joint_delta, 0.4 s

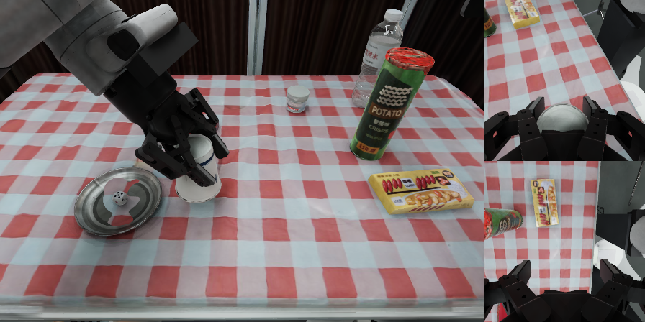R joints -1 -39 1 -154 -1 112 44, 321 -253 303, -5 -2 -100, -100 -2 5, 85. L joints 4 6 -23 -149 -61 136 96, 349 11 105, -21 -61 -77, -95 31 1, 50. Camera 90 -23 377, 69 -2 -72, -2 -100 2

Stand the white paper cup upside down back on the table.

L464569474547452564495499
